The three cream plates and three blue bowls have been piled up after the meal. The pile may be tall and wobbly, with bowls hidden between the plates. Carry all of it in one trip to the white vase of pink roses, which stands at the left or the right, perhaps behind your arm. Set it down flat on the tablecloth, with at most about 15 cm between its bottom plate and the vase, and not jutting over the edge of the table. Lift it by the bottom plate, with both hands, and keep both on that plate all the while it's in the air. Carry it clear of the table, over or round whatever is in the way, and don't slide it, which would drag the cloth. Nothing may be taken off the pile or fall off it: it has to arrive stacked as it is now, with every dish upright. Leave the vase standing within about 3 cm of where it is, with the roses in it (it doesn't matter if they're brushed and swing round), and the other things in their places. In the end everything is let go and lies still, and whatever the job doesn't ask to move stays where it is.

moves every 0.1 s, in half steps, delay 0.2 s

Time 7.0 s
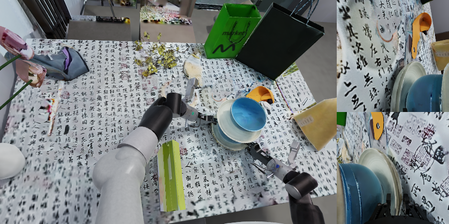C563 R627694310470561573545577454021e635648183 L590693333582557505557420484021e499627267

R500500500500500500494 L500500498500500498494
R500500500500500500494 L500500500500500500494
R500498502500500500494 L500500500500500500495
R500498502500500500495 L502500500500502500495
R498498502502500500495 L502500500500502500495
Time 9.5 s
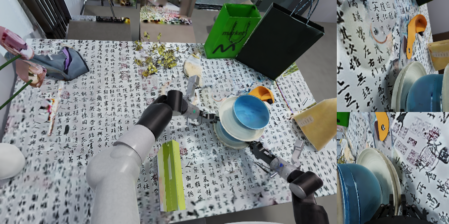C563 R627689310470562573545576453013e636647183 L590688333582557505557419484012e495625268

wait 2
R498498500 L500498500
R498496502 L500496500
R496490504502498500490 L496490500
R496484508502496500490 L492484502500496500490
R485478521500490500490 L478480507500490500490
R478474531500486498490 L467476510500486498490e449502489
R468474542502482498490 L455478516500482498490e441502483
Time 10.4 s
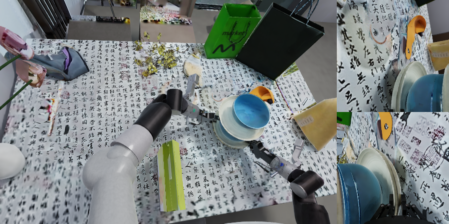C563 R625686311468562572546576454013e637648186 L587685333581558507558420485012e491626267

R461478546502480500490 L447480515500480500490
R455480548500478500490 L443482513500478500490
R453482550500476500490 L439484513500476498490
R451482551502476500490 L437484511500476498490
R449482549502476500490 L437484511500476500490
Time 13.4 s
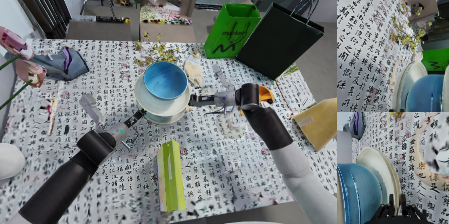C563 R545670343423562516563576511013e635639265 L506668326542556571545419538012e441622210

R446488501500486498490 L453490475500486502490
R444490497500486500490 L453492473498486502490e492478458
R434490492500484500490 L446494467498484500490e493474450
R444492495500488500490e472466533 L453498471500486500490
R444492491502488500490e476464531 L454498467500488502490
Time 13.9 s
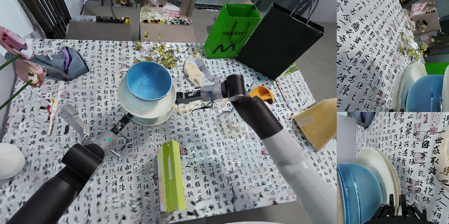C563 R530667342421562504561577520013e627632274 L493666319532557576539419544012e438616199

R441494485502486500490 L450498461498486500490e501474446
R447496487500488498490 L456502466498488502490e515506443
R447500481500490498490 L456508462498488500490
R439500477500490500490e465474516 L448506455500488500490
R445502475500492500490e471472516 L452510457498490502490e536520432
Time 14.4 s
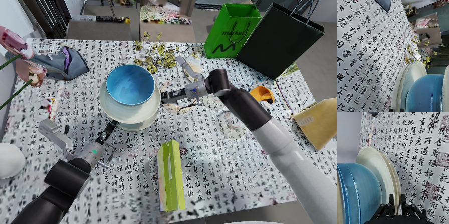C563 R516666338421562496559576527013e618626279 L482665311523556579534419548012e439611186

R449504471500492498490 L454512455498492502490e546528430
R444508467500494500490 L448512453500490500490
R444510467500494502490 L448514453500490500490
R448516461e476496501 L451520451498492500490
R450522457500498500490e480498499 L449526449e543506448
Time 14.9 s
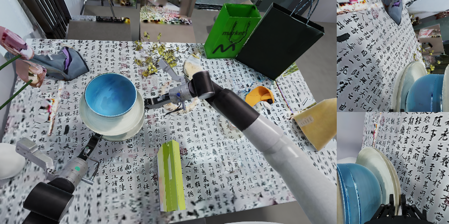C563 R500669328422561490556577531013e610624281 L469667299517556581531419550012e448613169

R454520459 L453526451e543508454
R454528459500498500490 L452532453500494500490
R456538458 L452542453
R464536462 L460540460
R472542470e478504493 L466546466
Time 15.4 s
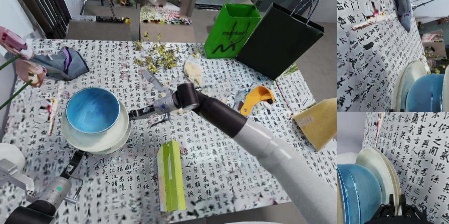C563 R489676318422562489556576533013e604625279 L459675287516556581530419550012e456613160

R475548475e478502493 L471550472
R481544479 L477550475
R487538487 L483542485
R492532494 L488536491
R496526496 L490530493
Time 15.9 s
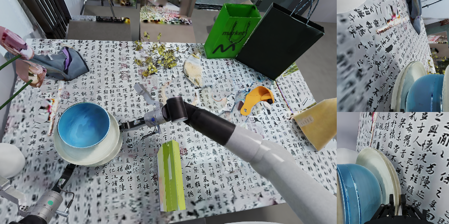C563 R484686312422562489556576533013e600627277 L454684282515556581529419550012e458613159

R496520498 L490524495
R496516500 L492520498
R496512500 L492516498
R496512502 L492516498
R496514502 L492516500e506512502
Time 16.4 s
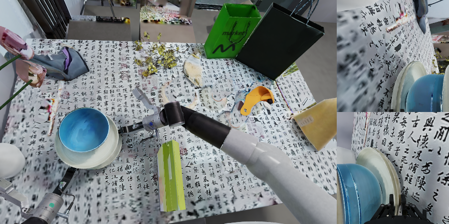C563 R484691311422562489556576533013e598628275 L454690281516556581529419551012e458615160

R498514502 L494516500e506514502
R498510502 L494514500
R498504502 L494508500
L494504500
L494502500
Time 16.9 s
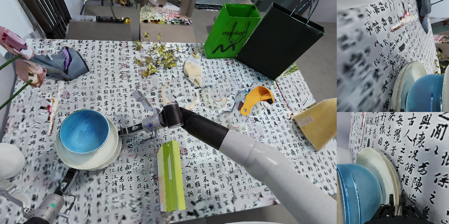C563 R484694311422562489556576532013e596628275 L453693281515556581529419551012e458617160

L494502500
L496502498
L496502498
L496502498
hold
R502500502500500500508 L498502498498500500508
R504500502 L498502496
R506502502 L498502494
R508504504500500498508 L498502494
R510506507 L498502496
R510506509 L498502496
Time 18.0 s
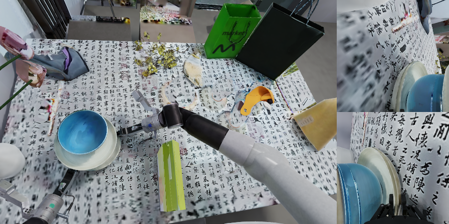C563 R483693311422561488555577532014e596628275 L452693280515557581529419551012e458617160

R510504509502500498514 L498500496500498500516
R511504511502500498514 L496500494500498500516
R523494515502500498509 L495488484500500500511
R533484518 L489476473
R545476524 L484466463
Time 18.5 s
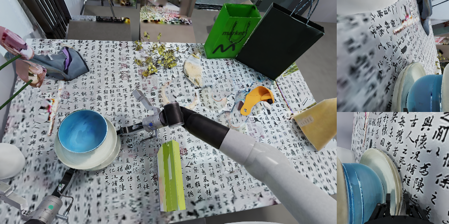C563 R485691313421560488554577532027e599628276 L450691278514557581529419551027e459614158

R551472527 L480464455
R535486520 L490480471
R516500509e512490509 L500494492
R504506498e504492506 L508496502
R508510500 L508496502
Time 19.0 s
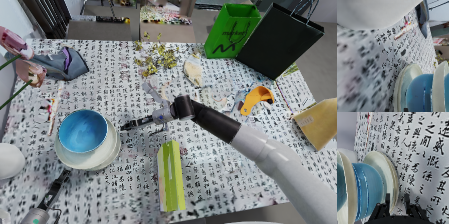C563 R491686316421560488554578532027e605627278 L446687271514557581529420552027e461609154

R508510500 L506496502
R508510500 L506496500
R504508500 L504498500
R502506498
hold
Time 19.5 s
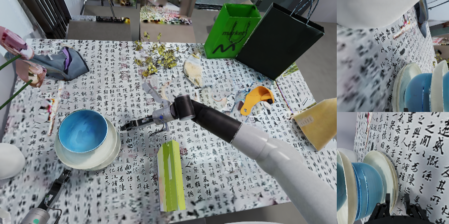C563 R492687317422561488555577533027e606626279 L447686271514557581529419551027e461609154

hold
hold
hold
hold
hold
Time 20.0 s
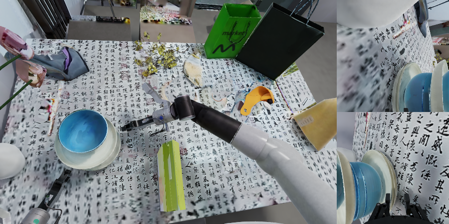C563 R492687317422561488555577533027e606626279 L447686271514557581529419551027e461609154

hold
hold
hold
hold
hold
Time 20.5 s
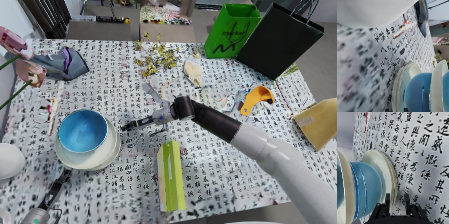C563 R492687317422561488555577533027e606626279 L447686271514557581529419551027e461609154

hold
hold
hold
hold
hold
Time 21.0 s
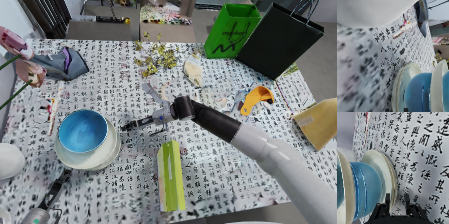C563 R492687317422561488555577533027e606626279 L447686271514557581529419551027e461609154

done
